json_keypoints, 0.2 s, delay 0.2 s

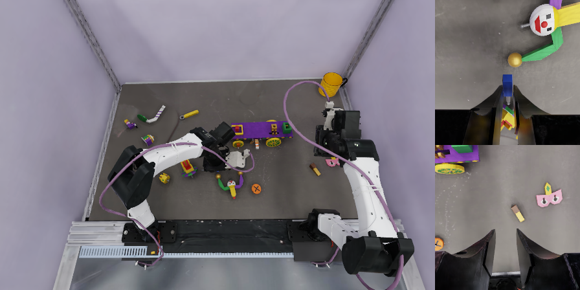R 249 -319 184, 60 -3 -80, -4 -100 1, 28. L 229 63 65, 1 -25 -97, -100 8 -3, 11. Camera -162 12 954, 49 4 -87, 0 -100 -4
{"right": {"points": [176.0, -315.6, 279.9, 249.6, -295.3, 184.3, 247.5, -343.3, 184.6]}, "left": {"points": [228.4, 92.6, 181.4, 213.8, 64.2, 64.6, 245.0, 61.5, 65.6]}}

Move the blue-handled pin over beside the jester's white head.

{"right": {"points": [175.8, -315.7, 279.9, 249.5, -295.2, 184.3, 247.5, -343.5, 184.6]}, "left": {"points": [158.5, 110.2, 164.2, 144.9, 100.8, 44.9, 162.9, 92.2, 45.2]}}
